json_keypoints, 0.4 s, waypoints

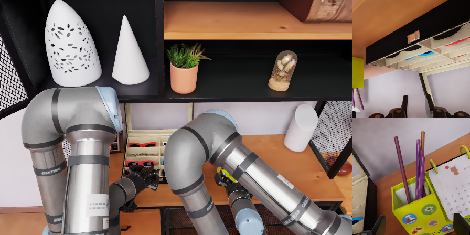R 498 -261 103, 89 -6 -45, -25 -90 -37, 87. L 497 47 157, 75 -51 -42, 60 80 10, 26. Camera -111 2 947, 76 -4 -65, -4 -100 2
{"right": {"points": [391.3, -252.9, 157.1, 511.5, -212.8, 122.6, 484.9, -308.5, 83.6]}, "left": {"points": [407.3, 108.1, 208.0, 511.0, 65.2, 159.7, 483.7, 28.9, 155.1]}}

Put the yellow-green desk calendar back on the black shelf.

{"right": {"points": [387.3, -249.6, 130.7, 501.0, -206.1, 81.5, 492.2, -312.1, 82.5]}, "left": {"points": [407.3, 108.2, 208.0, 511.0, 65.4, 159.6, 483.7, 28.9, 154.9]}}
